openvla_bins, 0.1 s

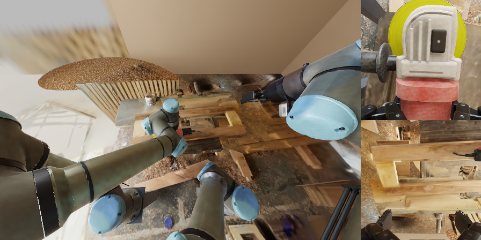R 320 -85 463, -4 8 100, -100 5 -5, 88. L -52 102 734, -3 54 84, -27 -81 52, 60. Camera 768, 3 -54 -84

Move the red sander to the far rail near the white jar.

128 128 128 128 128 128 255 125 119 122 128 128 128 56
